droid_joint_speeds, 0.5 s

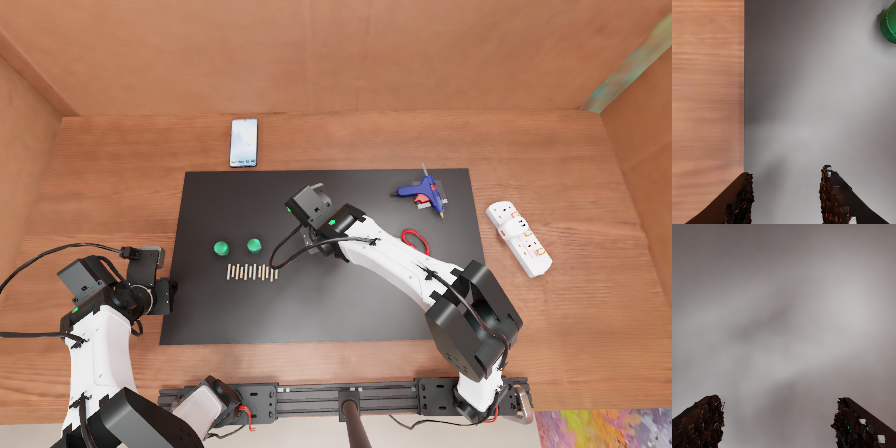R joints 44 117 86 -41 11 20, 364 46 86, 39 10 -92, 36 -93 5, 52. L joints 41 78 42 -37 15 38, 238 387 88, 40 -1 -91, -1 -100 1, 30. Camera 80 33 853, 36 -2 -93, -3 -100 1

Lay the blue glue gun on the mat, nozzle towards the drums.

[-0.79, 0.25, 0.47, -0.46, -0.48, -1.90, 0.46, 0.00, 0.00, 0.00, 0.00, 0.00, 0.00, 0.69]
